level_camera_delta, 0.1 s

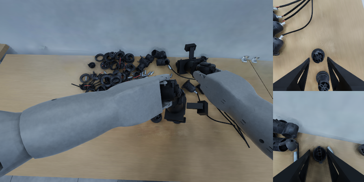R 242 556 424, -13 67 73, 99 0 17, 47. L 175 511 129, 45 89 -12, -24 -1 -97, 52. Base. Head 0 62. Camera 573, -1 91 42, 100 1 0

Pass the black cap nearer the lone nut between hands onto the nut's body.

R500500500500500500499 L499494502500500500501 B500500500 E500500
